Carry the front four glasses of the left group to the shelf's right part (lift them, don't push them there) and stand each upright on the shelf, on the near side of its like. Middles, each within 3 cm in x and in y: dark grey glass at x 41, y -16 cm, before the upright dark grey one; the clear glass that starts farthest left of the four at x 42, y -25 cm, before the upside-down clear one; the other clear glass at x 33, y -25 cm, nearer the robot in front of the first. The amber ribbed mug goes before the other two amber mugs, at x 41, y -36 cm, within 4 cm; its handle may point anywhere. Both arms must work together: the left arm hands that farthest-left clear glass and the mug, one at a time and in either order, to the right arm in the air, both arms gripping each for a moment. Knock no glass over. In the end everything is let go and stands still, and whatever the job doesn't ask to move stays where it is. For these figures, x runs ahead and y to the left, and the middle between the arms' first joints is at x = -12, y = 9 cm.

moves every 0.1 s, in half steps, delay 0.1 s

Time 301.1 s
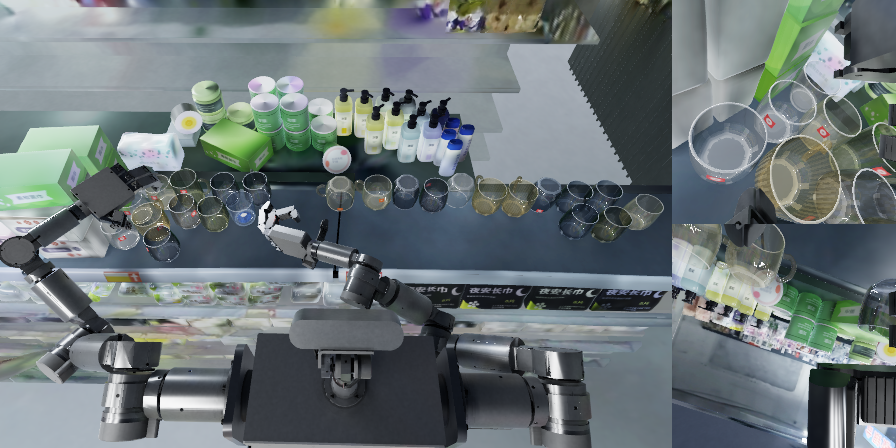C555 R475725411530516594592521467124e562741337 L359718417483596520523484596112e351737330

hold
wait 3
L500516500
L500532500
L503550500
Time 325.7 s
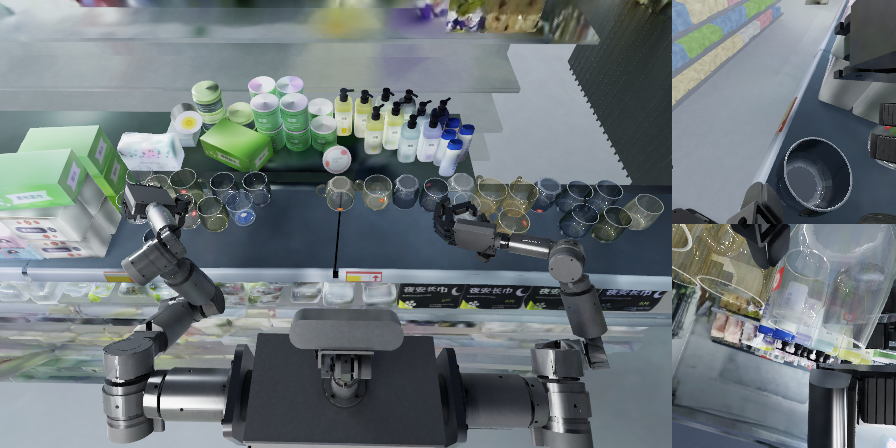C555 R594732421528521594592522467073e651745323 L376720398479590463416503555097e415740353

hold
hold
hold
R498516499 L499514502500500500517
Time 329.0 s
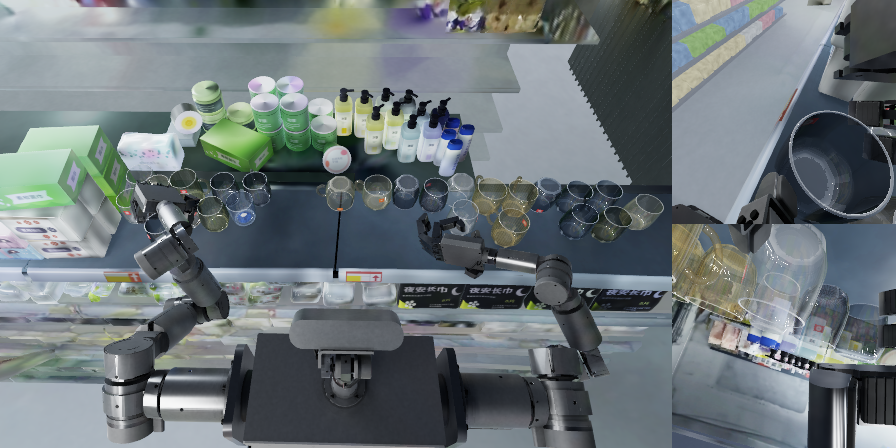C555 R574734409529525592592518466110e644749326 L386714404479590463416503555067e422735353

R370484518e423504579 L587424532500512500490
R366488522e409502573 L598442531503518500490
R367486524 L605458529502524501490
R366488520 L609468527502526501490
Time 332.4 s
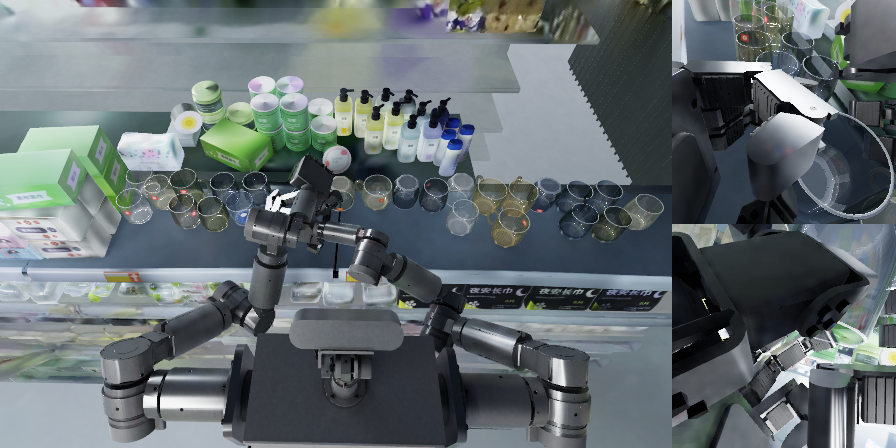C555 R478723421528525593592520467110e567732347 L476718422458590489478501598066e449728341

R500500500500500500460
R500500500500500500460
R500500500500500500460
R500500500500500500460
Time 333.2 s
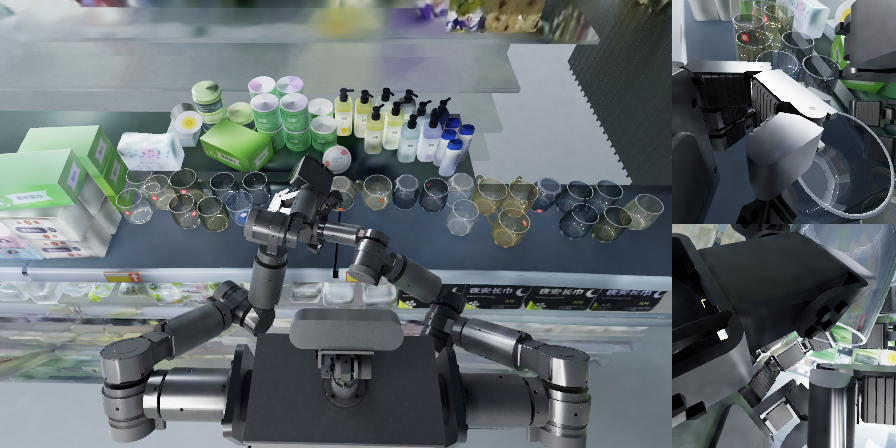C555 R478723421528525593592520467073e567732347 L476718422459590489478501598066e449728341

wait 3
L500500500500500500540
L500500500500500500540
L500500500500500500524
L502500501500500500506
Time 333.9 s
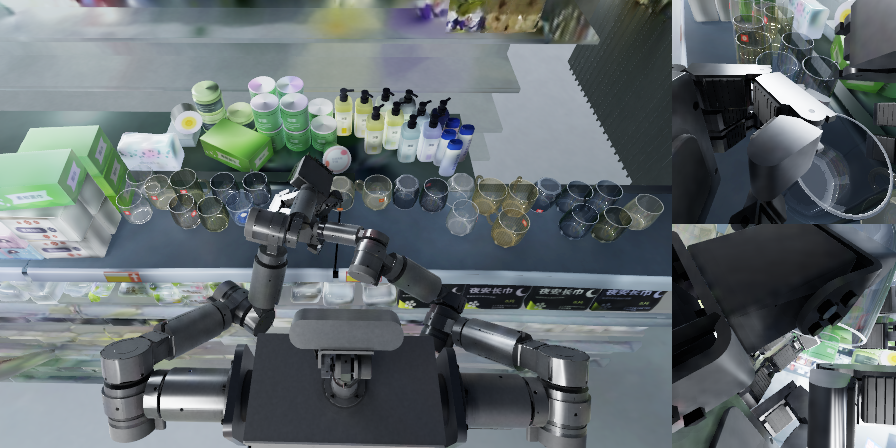C555 R478724421528525593592519467073e567732347 L476718422458590490478501598093e449728341

hold
hold
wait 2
L507490501
L514480501
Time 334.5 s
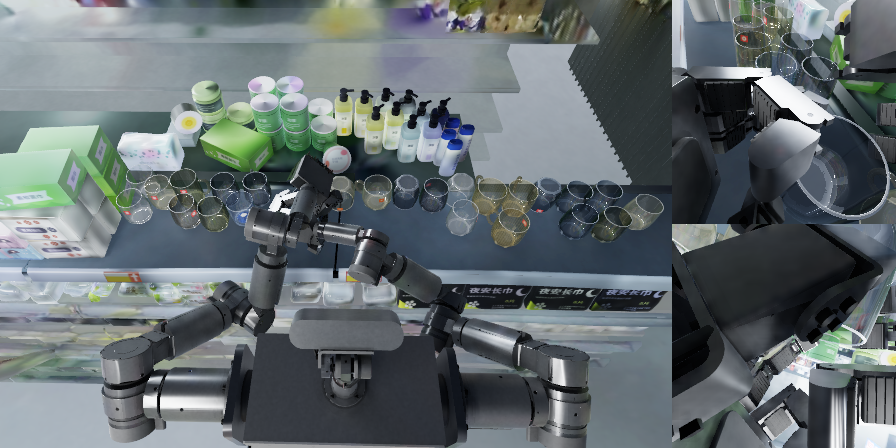C555 R478724421528525593592519467073e567732347 L477717423458590490478501598095e450726341

L524458515501498498500
L531440528
L508430553504494495500
L484430577505490491500
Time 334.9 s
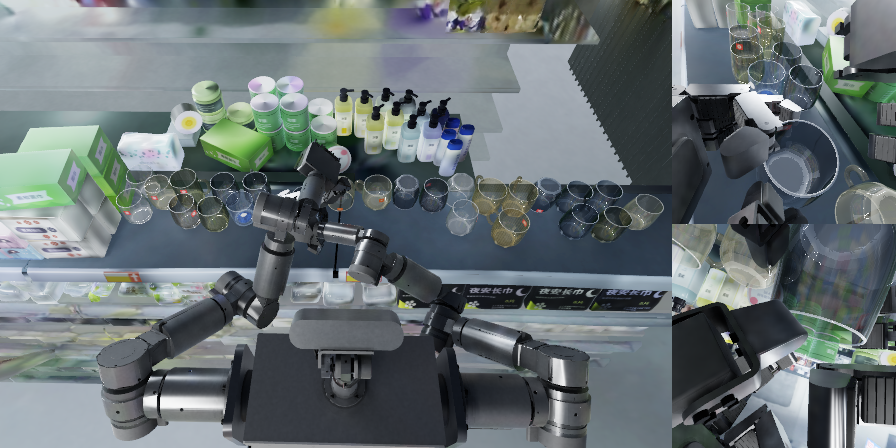C555 R478724421528525593592519467073e568732347 L482706429461591490476500597095e453717343

R511502499e518504510 L432456555510480485500
R524502499e525510510 L387482524514472480500e489538504
R555504499 L376506507511472480500e492558494
R576508495500504500490 L378516498512472479500
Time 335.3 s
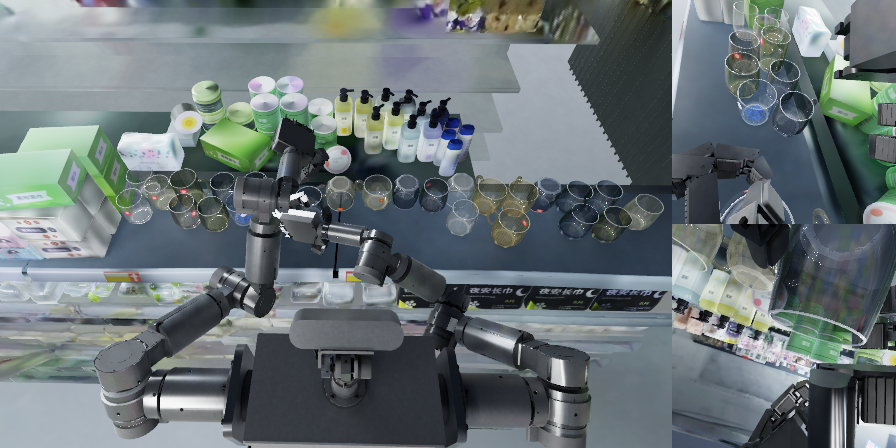C555 R484723420528525593592520467073e574735348 L461700437475596492459496591095e450716346

R599510493 L377514496512472479500
R616512494501504498490 L377514496512472479500
R619514493e565552483 L377512496512472479500e493534492
R620514492501504498490e566548479 L377512496512472479500e503524490
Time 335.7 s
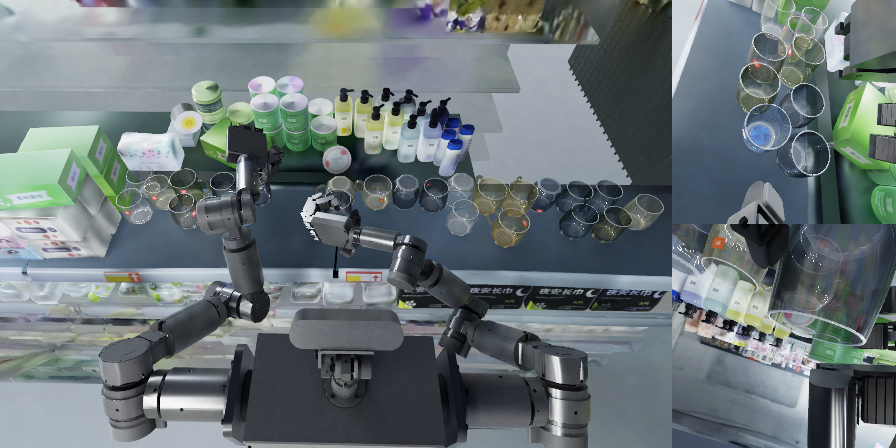C555 R511726418531524592591520464073e590745347 L430702436494600499437497578095e445727346

R620514492 L379514494512472479500
R619514493500504500490 L378516491511472480500
R619514493 L380520483510476482500e494516501
R620514495500504500490 L381526475508480484500e497514497
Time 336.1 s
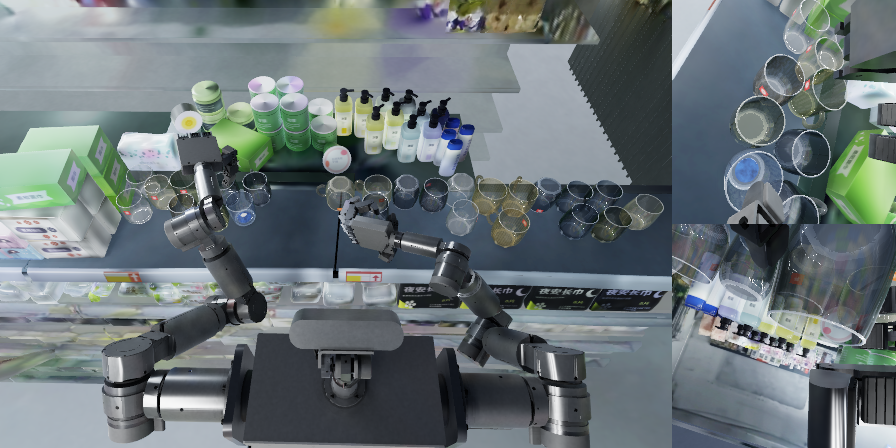C555 R537729417533524591590520462073e607752342 L404706433508599508423501564095e442733346

R619514496501506498490 L391534463507484485500
R619514499501508498490 L396538454505488491500
R602512498500506500490 L413544458504492495500
R587510498500504500490e576496469 L427546464504494495500e475540490
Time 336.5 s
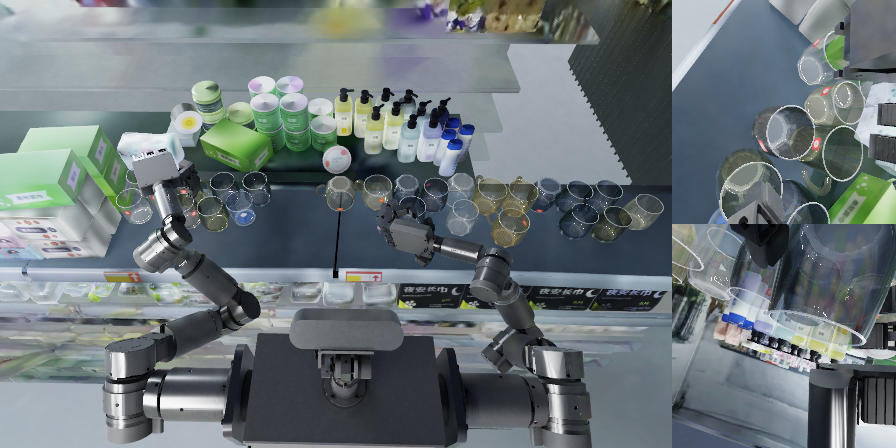C555 R560731416538523590588520458073e623754336 L382714424513598513418504557095e437739346

R560508500e556494479 L458540479e499524486
R537506499500502497490 L485532493
R516502500 L497516497
L500504500
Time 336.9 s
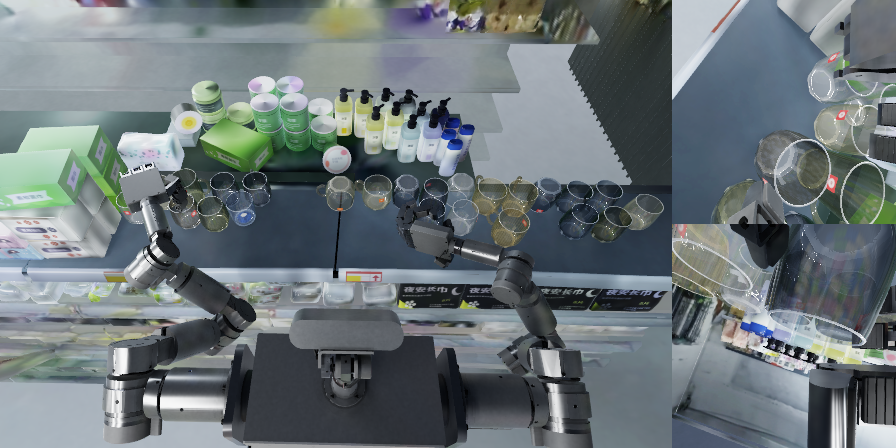C555 R567732416539523589588520457073e630754333 L379720422515598513418505557095e435744344

hold
hold
hold
R500514500 L500516500500500500490
R500528500 L500532500500500500490
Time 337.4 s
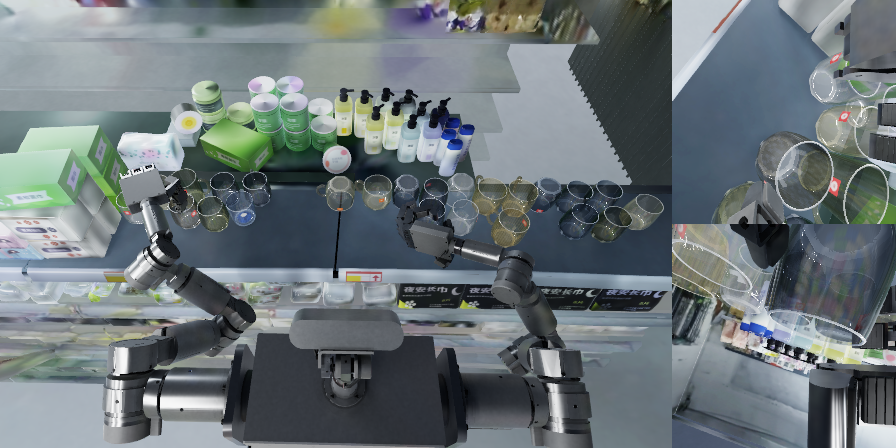C555 R567732416538522590588520457073e630755332 L378720422514598514418504557085e435745342

R500530500 L501548498
R500526500500502500490 L500556500e519528461
R500520500 L500544500e522514469
R500516500 L503528500
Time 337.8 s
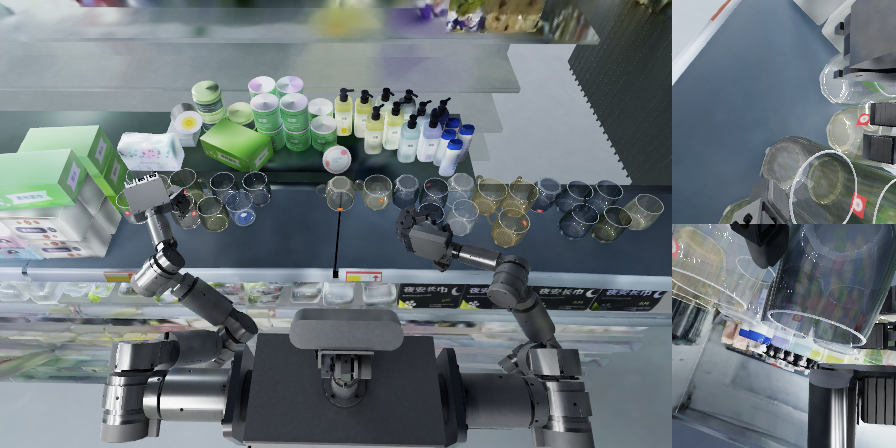C555 R567739416540522589588519456073e630757328 L378731422514598514418504557084e437750336

R500508500 L507520503
L512516507
L515510510
L515504510e529484496
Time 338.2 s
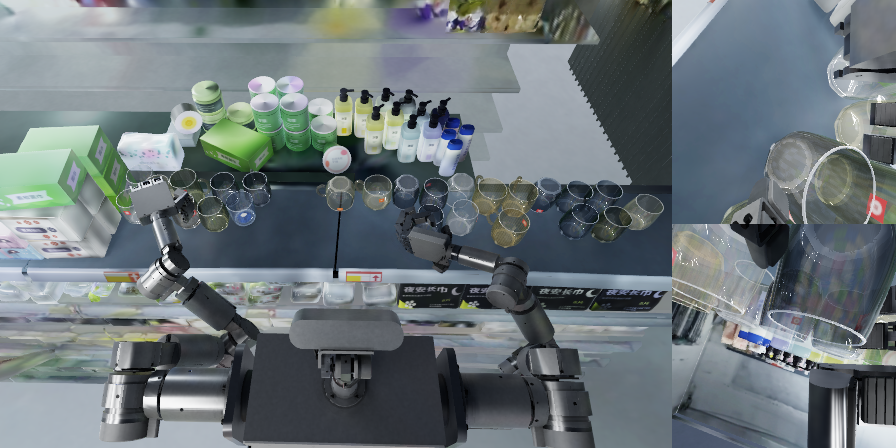C555 R567739416539522589588519456073e630758328 L380733423514598514418504557084e439751334

L508500506e523484498
L503502503
hold
hold
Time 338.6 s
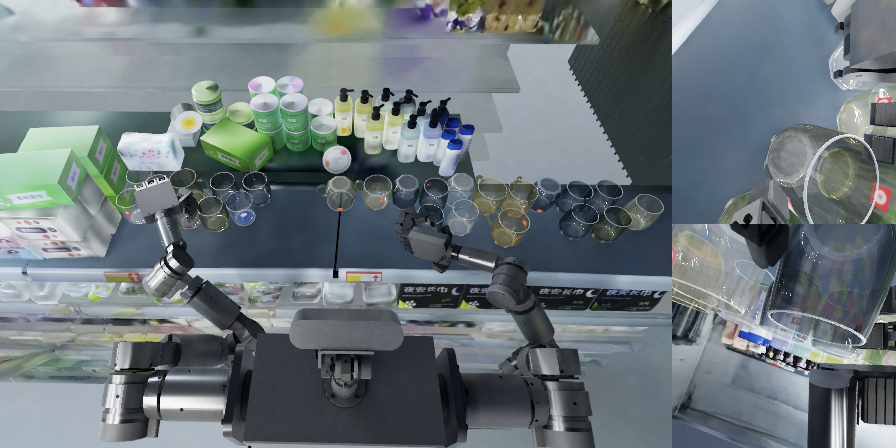C555 R567739416539522589588519456073e630758328 L382734424514598514418504557085e442750333

hold
R500500500500500500539 L500500500500500500461
R500500500499500502539 L500500500500500500461
R500500500500500500538
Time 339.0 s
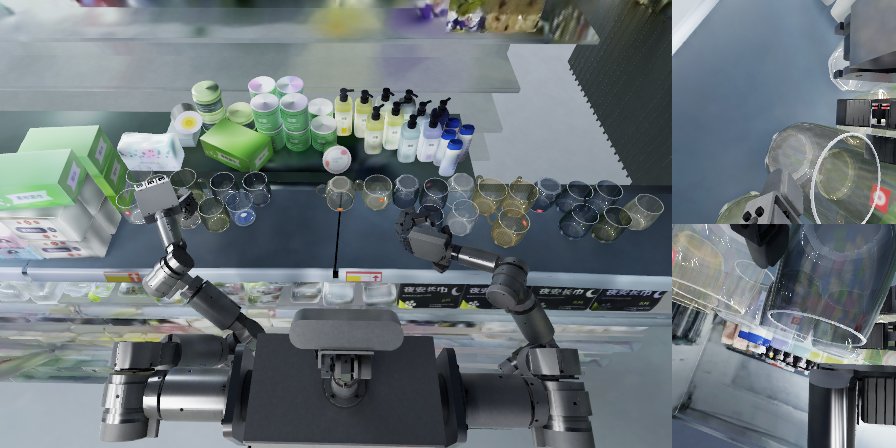C555 R567739417539522589588520456094e630758328 L382734424514598514418504557050e442750333

hold
hold
hold
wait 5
R498496490500494500516 L500486500
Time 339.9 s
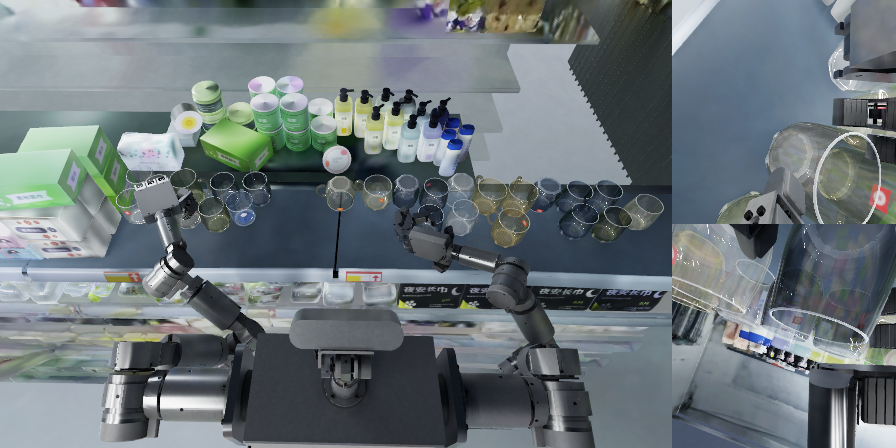C555 R568739417540522589588520456096e631758327 L382734424514598514418504557051e442748334

R495492481500486500516 L500474500
R481490454499474502507 L500442497
R470486432499462504500 L499416492
R425486447499470504500 L499390489
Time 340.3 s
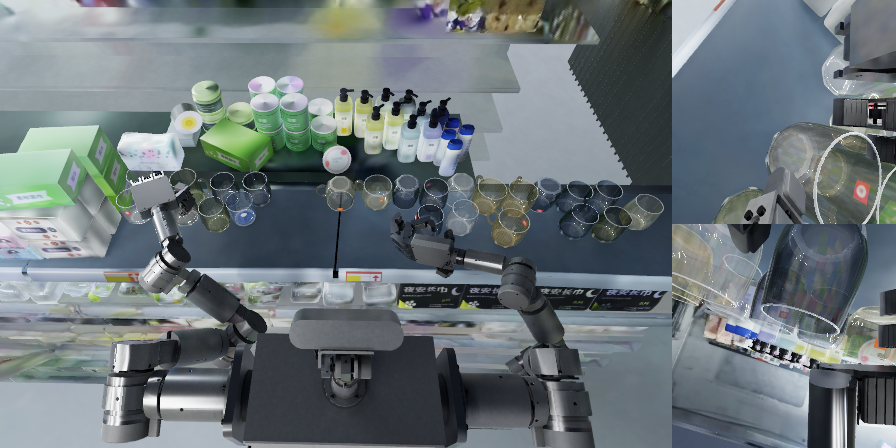C555 R563736407521522595594521474111e633756329 L381723423514598512418505557051e443740340

R383488467497482503500 L501374486
R365484486502490501500e418502557 L539384490503512500500
R364486500e402498554 L575404494503524500500
R361494493 L604446502503534497505e506472505
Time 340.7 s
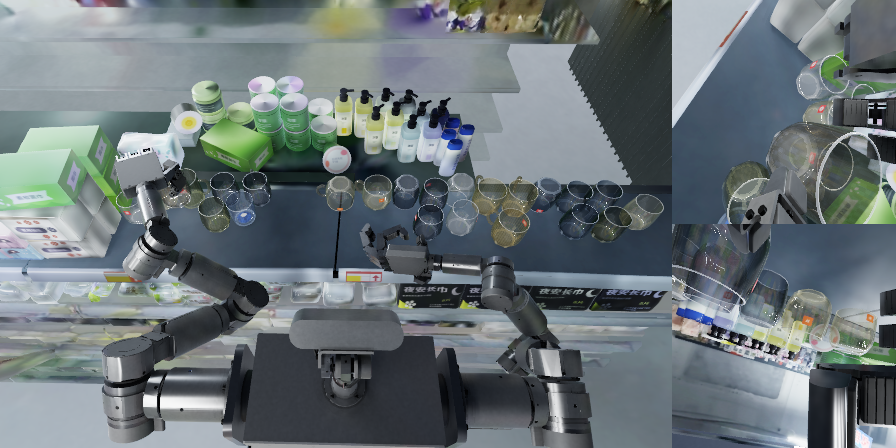C555 R536735403513524596596521482111e621755335 L389700421515598512423504564050e446725348

R362504483 L622484509504540498500e501512493
R362514473 L628504511502542501505
R366518468 L628508511503540500500
R380518470e385516461 L630508511503540500505e499530486
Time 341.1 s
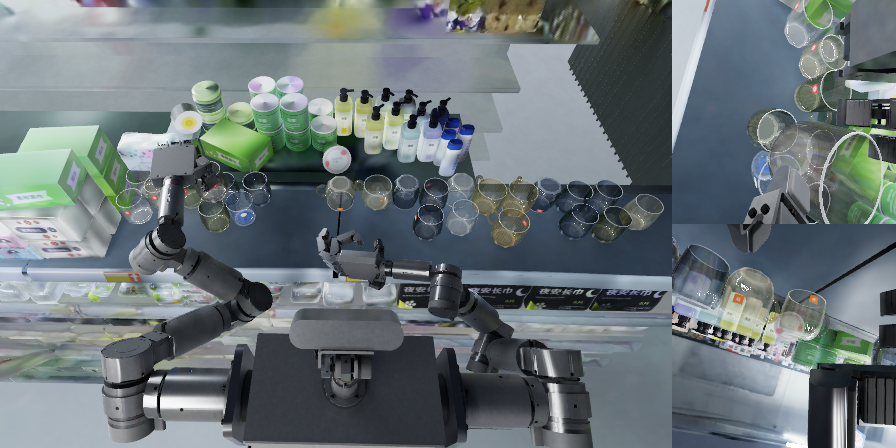C555 R506738398513523596596521482111e597758336 L416698423519598509446503584050e448725346

R398516474e394512453 L630508511501540498505e485532493
R431512483 L625510511502540501500
R459504490 L625510511502542501500
R483502496e463504473 L626522504503548500500
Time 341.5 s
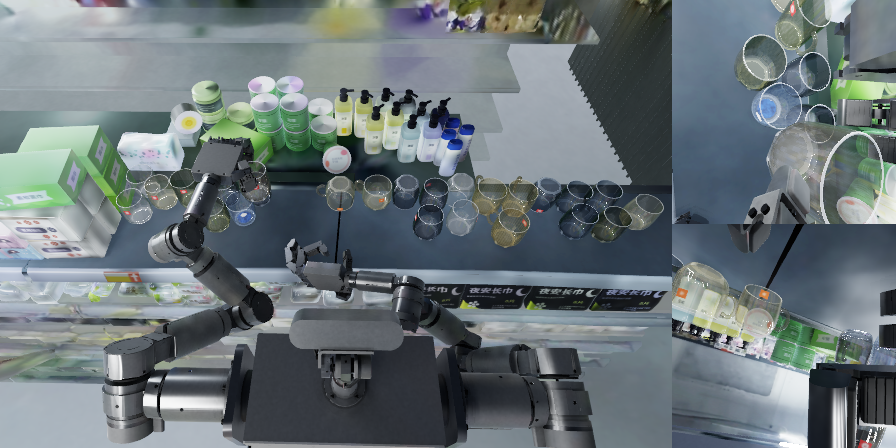C555 R490741395513522597596522482111e581760329 L445700426521598503475502597050e447731344

R496498499e467508468 L625532496504552498500e473538496
L611554484504558498500e457552499
L597574476503562500500
L586586467501564498500
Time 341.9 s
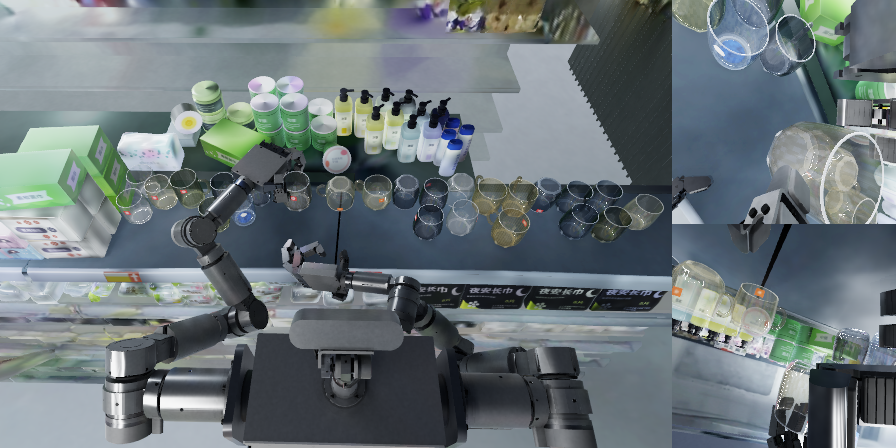C555 R489741394513523597596522482111e576760326 L473714422521598496525499597050e441740342

Re482504481 L577592462504564498500
Re478504477 L558582470503550497500
L542570477500536497500
L524546486500522500500
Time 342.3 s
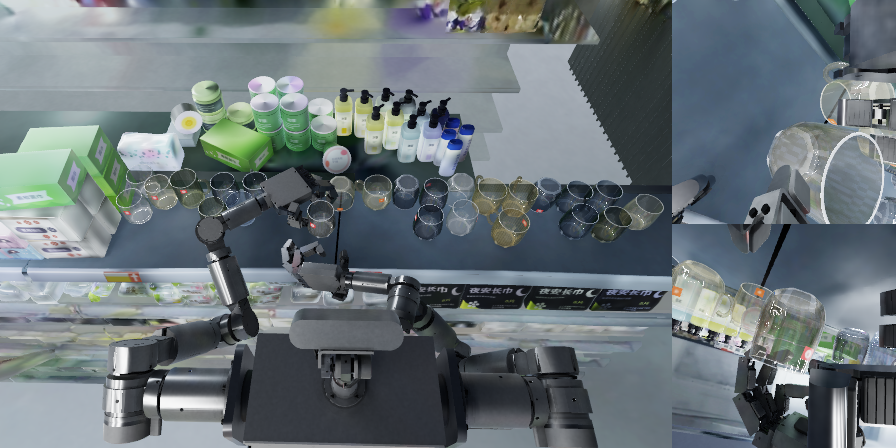C555 R489741394513523597596522482111e575760324 L484731416520598490556497583050e436746340

L511528493498510499500
L503518500
Re484502485 L500514500
Re487502487 L500508500
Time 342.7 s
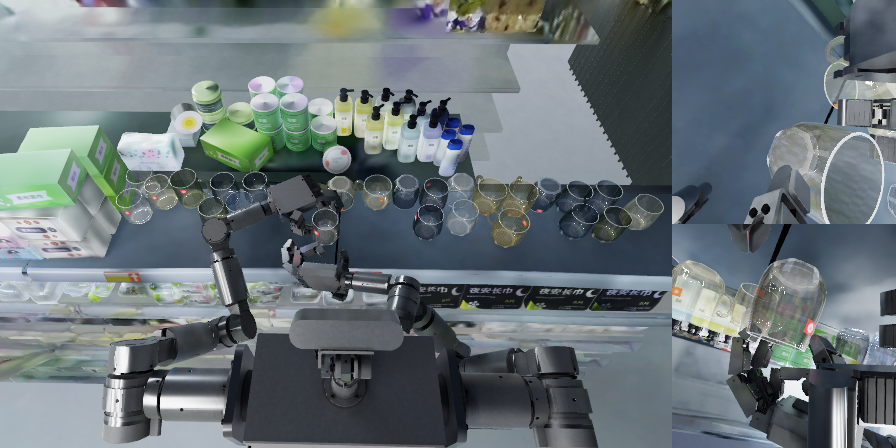C555 R489741394513522597596522483111e574761324 L485734416520598490559497581050e435747339

hold
hold
hold
hold
L500500500500500500540
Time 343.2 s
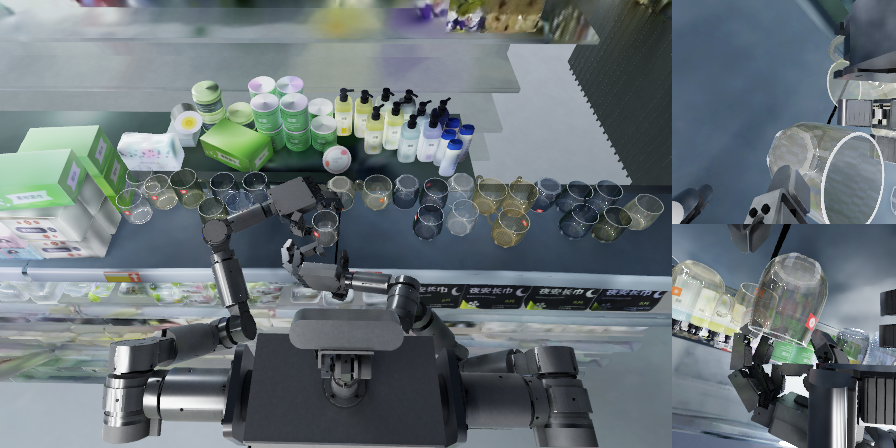C555 R489741394513523597596522482111e573761322 L485734416520597489558497581060e435748339

L500500500500500500540
L500500500500500500529
L500500500500500500520
L500500500500500500508
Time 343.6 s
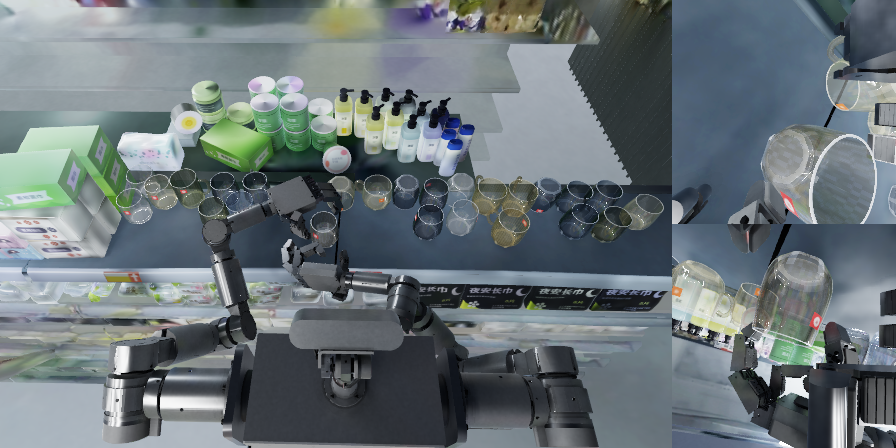C555 R489741394513523597596522482111e573761322 L485734416520597489558497581099e435748339

hold
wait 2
L500490500
L499478502
R505500517 L496458502
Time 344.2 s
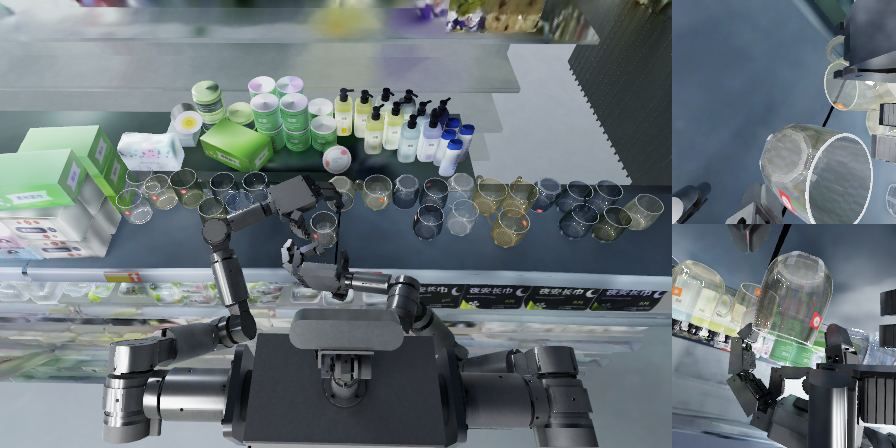C555 R489741394513523597596522482111e573760324 L485731416521597489559497581099e435745341

R508498535 L492442501
R512500558 L484418500
R514502578 L480402496
R512500561 L478410495
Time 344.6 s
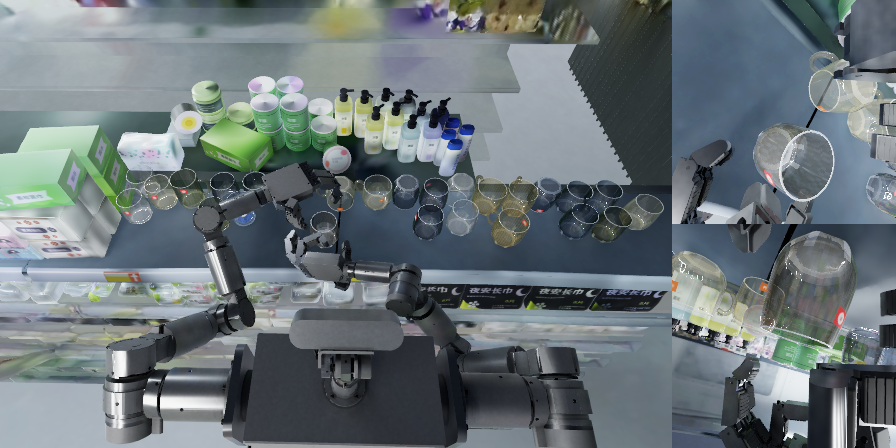C555 R492741407513523597596522482112e575757328 L482713415521597489559497581099e434737348

R507500536 L481422495
R502500517 L487448497
L491468498
Re511500509 L496486499
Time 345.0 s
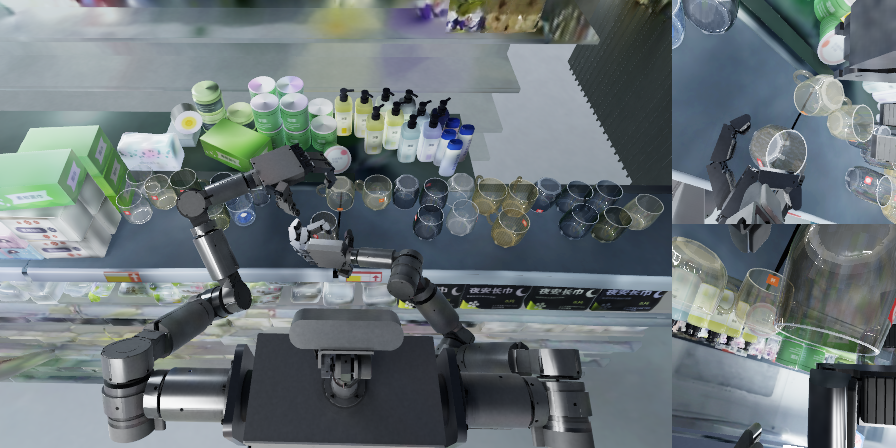C555 R493741411513523596596522482112e576755332 L479703414520597490559496581099e433731353

Re512500507
hold
hold
hold
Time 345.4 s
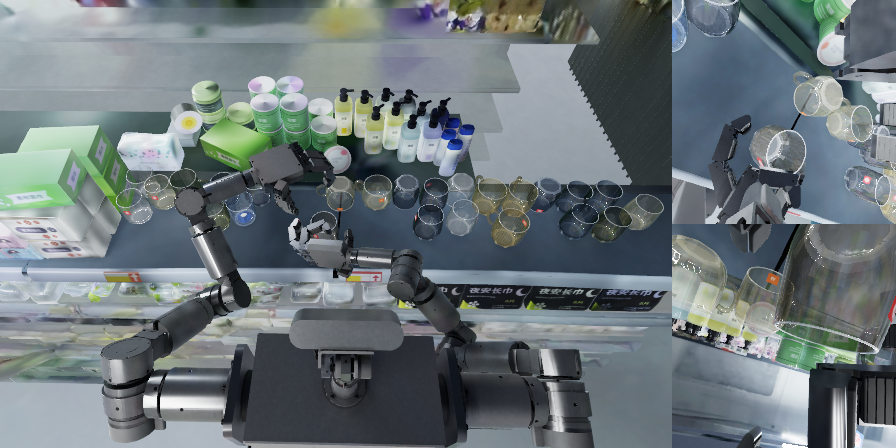C555 R493741411513523597596522482112e577755333 L479702414520597490559496581099e433730353

R501500498500500500460
R500500500500500500460
R502502501500500500460
R500500500499500502460
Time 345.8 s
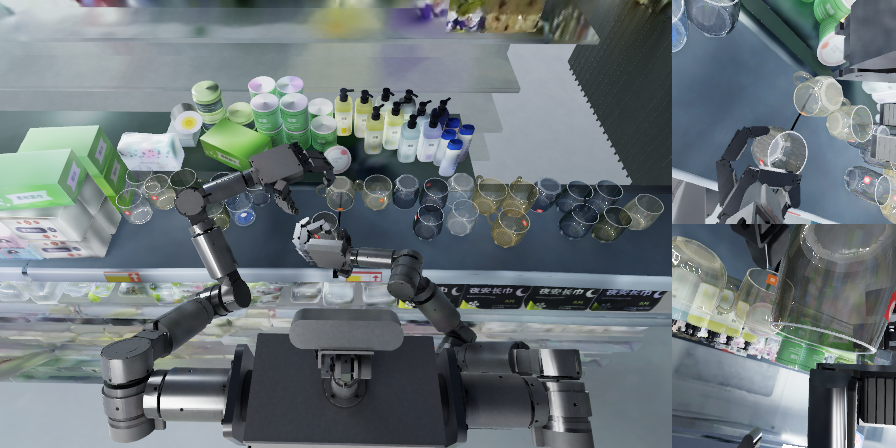C555 R493741411513523596596522482074e577755333 L479702414520597490559496581099e433730353

R500500500500500500460
R500500500500500500460
R500500500500500500460
hold
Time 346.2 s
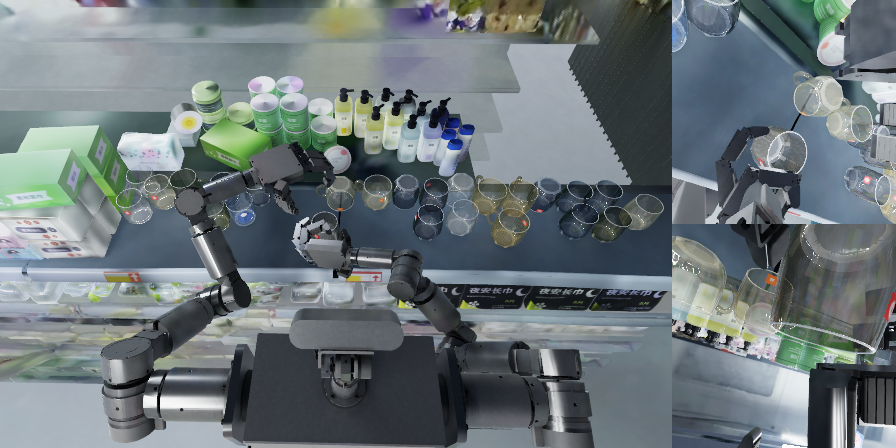C555 R493741411513523596596522482074e578755334 L479702414520597490559496581099e433730353

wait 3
R504486498
R507474498500498500490
R532458490500484500490
R558446480500474500490
R590460475500476500490
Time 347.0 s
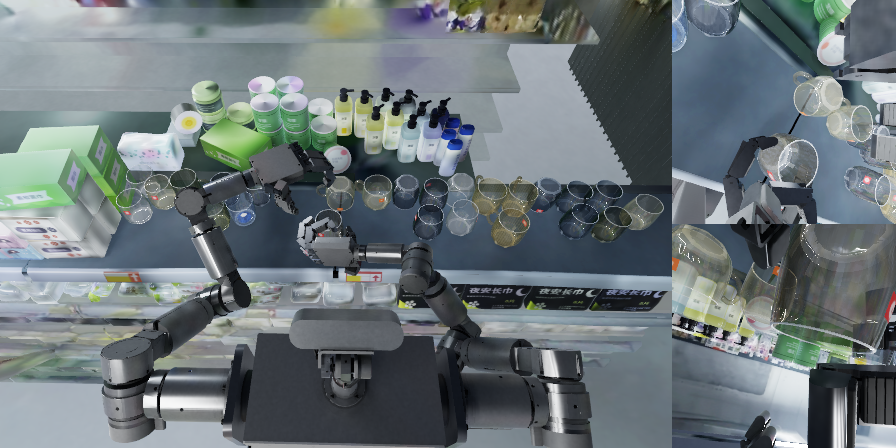C555 R502732408500524597597522494074e587753338 L479702414520597490559496581099e433730353

R610478469500478500490
R617490467500482500490e613506510
R619500468500486500490e618508498
R619504468501488498490
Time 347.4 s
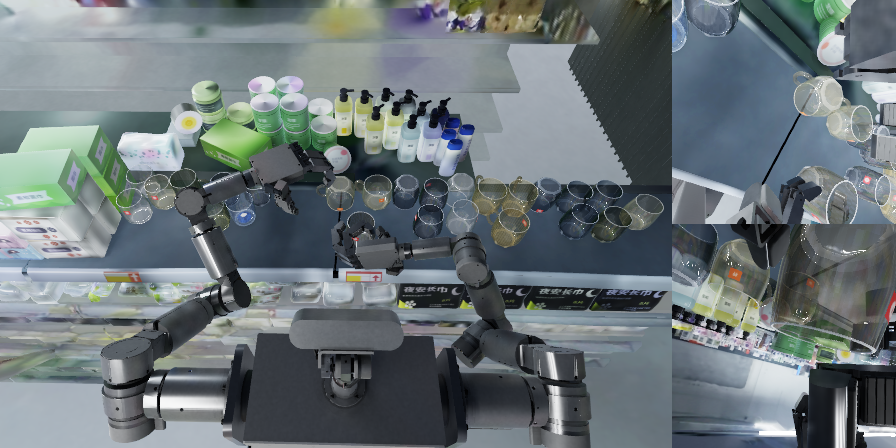C555 R528730401488524596597522507073e607753340 L479702414520597490559496581099e433730353

R620504466501488498490
R620506466500488500490
R619504468500488500490
R621504475500496500490e601486458
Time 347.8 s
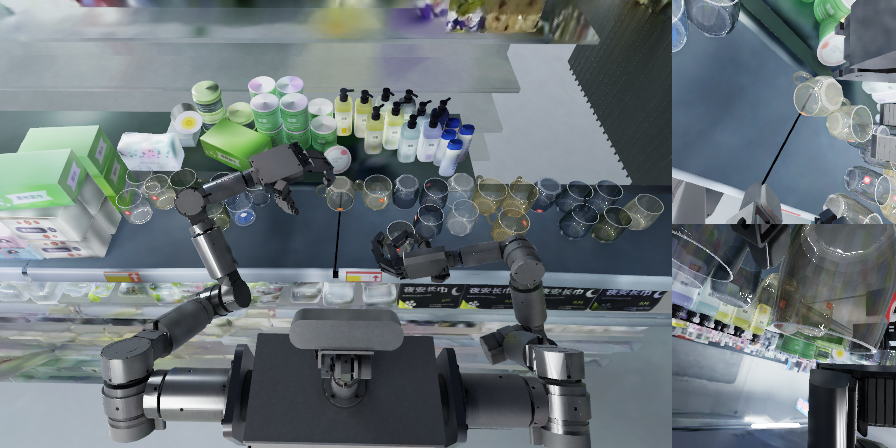C555 R551730394480523595596522515073e625753334 L479702414520597490559496581099e433730353

R623504482500506500490e597488447
R623508497498522499490
R619508509498534499490
R607506517500540500490
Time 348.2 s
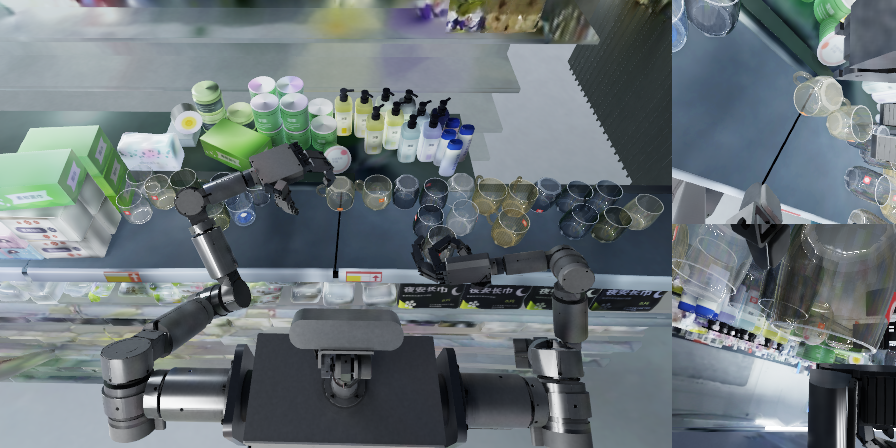C555 R581731394499523597597522496073e641753322 L479702414520597490559496581099e433730353

R590506522500540500490
R561504516500530500490e516506464
R534502509500518500490e512502476
R515502504501508498490
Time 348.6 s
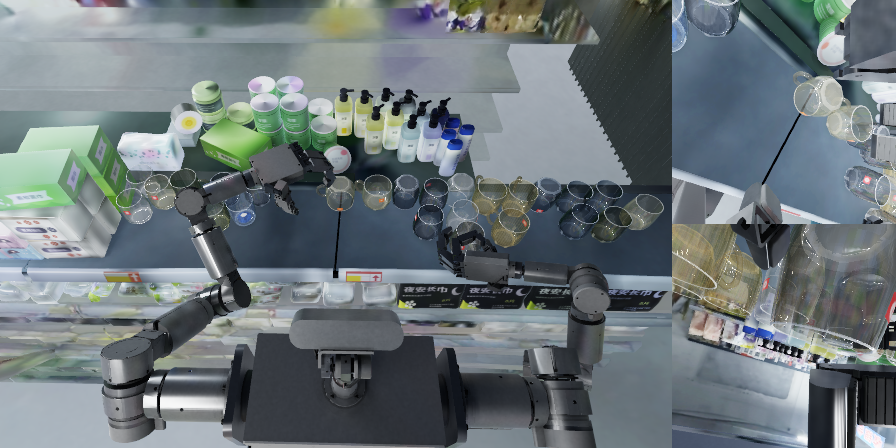C555 R592732397517524596595522478073e644755315 L479702414520597490559496581099e433730353

R504502501
hold
hold
hold
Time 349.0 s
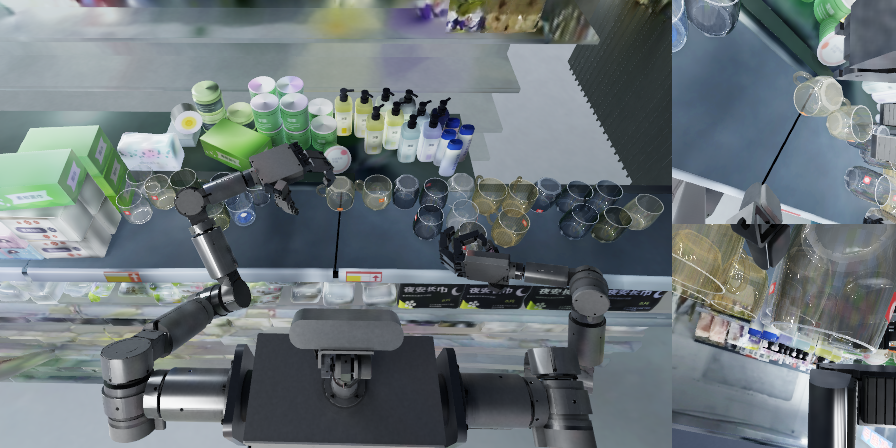C555 R592732397518523596595522477073e644756313 L479702414520597490559496581099e433730353

R499514502
R499532502
R500534500
R500530500
R500522500
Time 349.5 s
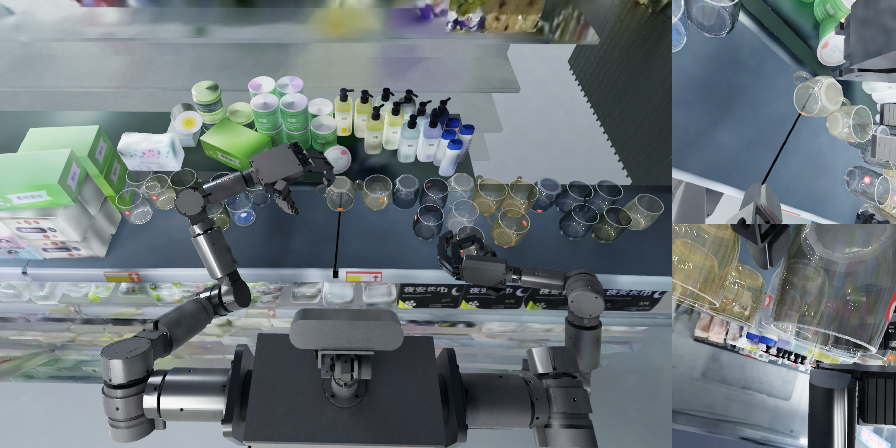C555 R592739397518522596595521477073e642758311 L479702414520597490559496581099e433730353

R500518500
R500510500
hold
hold
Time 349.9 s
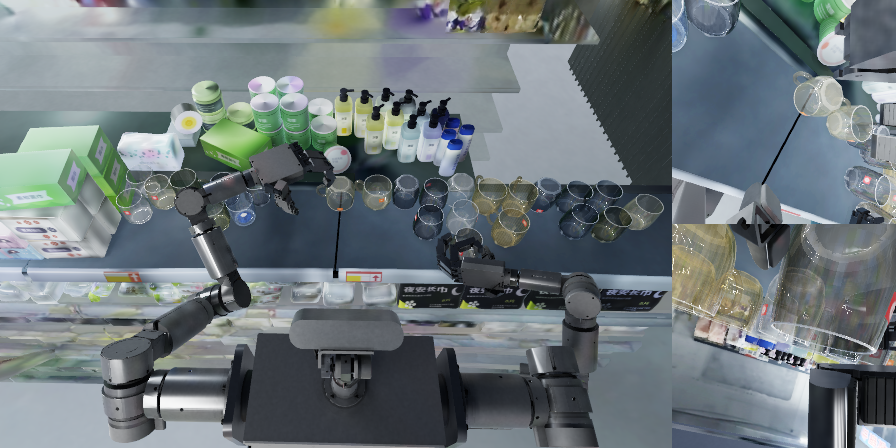C555 R592741397518522596595522477073e641759309 L479702414520597490559496581099e433730353

hold
R500500500500500500540
R500500500500500500540
R500500500499500502539
